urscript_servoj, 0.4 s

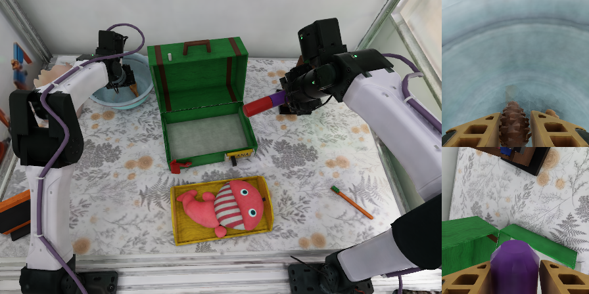R joints 15 94 89 -52 6 81, 408 -214 217, 52 4 -85, -79 -35 -50, 33. L joints -6 144 120 -29 -15 -15, 621 282 40, 59 19 -79, 25 -97 -4, 21. Camera -5 1 702, 48 -7 -88, -4 -100 6
servoj([0.2586, 1.6484, 1.5462, -0.9151, 0.0989, 1.4194]) # right
rq_move(165) # right
servoj([-0.1116, 2.5077, 2.0882, -0.5139, -0.2538, -0.2536]) # left
rq_move(197) # left

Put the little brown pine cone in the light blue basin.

rq_move(255) # right
servoj([-0.1085, 2.5259, 2.0574, -0.4927, -0.2340, -0.2319]) # left
rq_move(212) # left
